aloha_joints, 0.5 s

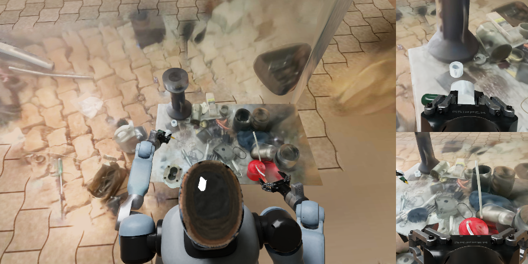R joints -111 77 72 136 19 -34 -39, 295 -327 255, 77 23 -59, 27 -96 -3, 104. L joints 36 -72 -16 -69 -5 32 24, 673 176 82, 69 -35 -64, -46 -89 -2, 29. Camera -104 27 1370, 51 -2 -86, -7 -100 -2
[0.636, -1.258, -0.277, -1.209, -0.093, 0.564, 0.421, 0.28, -1.943, 1.349, 1.262, 2.371, 0.327, -0.585, -0.688, 1.00]

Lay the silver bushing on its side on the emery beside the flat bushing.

[0.551, -1.530, -0.354, -1.054, -0.175, 0.567, -0.094, 0.00, -1.943, 1.349, 1.262, 2.371, 0.327, -0.585, -0.688, 1.00]
